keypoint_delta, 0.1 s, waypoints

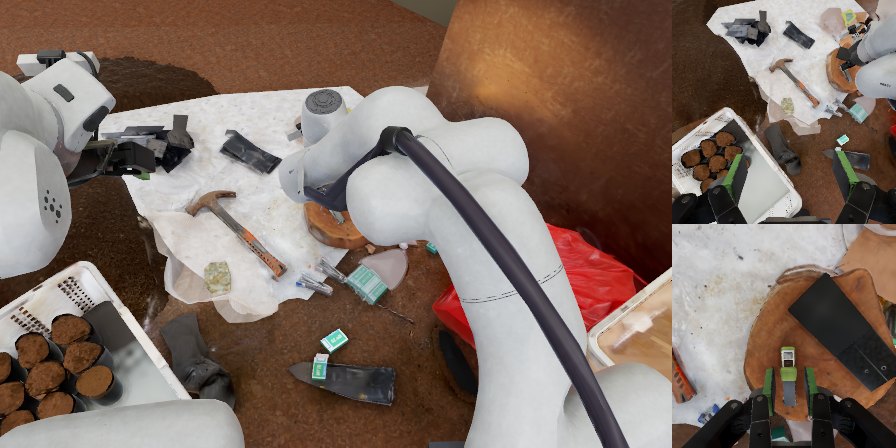R -22 1029 781, 0 99 16, 85 -8 52, 33. L -298 556 450, 1 87 49, 100 -5 7, 88. Camera 1144, 0 83 55, 100 0 0

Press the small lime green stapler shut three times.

R500492498498500491506500496
